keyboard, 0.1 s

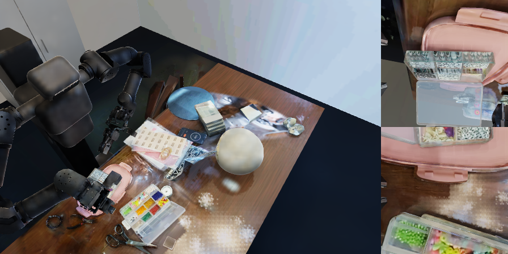R -354 1073 409, 6 99 10, 88 0 -47, 12. L -457 1065 722, -37 43 -82, -10 -90 -43, 42. Camera 1148, 1 77 64, 100 -1 0

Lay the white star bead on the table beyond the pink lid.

R> a4 f12 s7 k1 x4 L> x1
